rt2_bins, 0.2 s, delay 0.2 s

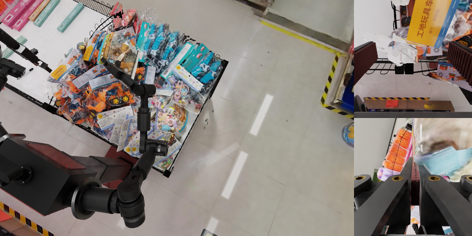R 570 161 461, 27 91 -33, 29 -40 -87, 0. L 367 472 425, -2 1 -100, 1 -100 -1, 86. Camera 247 -508 1485, 21 12 -97, 47 -88 -1

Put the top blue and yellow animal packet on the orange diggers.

0 128 128 128 128 128 128 166 128 128 128 128 128 128 0
